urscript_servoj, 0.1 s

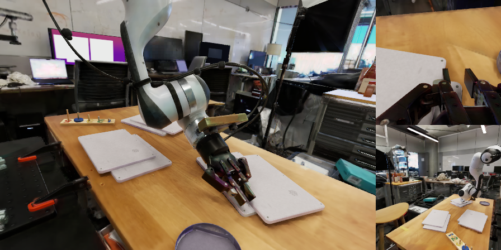R joints 3 47 -26 -114 -75 133 -26, 466 -389 41, -16 -88 -44, -98 18 -2, 22. Camera 107 -541 333, 67 66 -34, 72 -69 8
servoj([0.0466, 0.8178, -0.4467, -1.9950, -1.3173, 2.3248, -0.4530])
rq_move(188)

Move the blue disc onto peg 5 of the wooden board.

servoj([0.0564, 0.8015, -0.4416, -2.0115, -1.3049, 2.3043, -0.4790])
rq_move(139)
